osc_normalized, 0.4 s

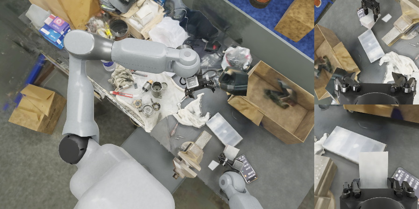R 422 -294 109, 46 7 -88, 27 -96 6, 60. L 499 14 390, 17 -41 -90, -74 55 -39, 89. Camera 145 -20 1322, 19 17 -97, 66 -75 0

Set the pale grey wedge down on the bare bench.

[-0.504, -0.318, -0.356, 0.054, 0.244, -0.349, 0.02, 0.000, 0.000, 0.000, 0.000, 0.000, 0.000, -0.99]
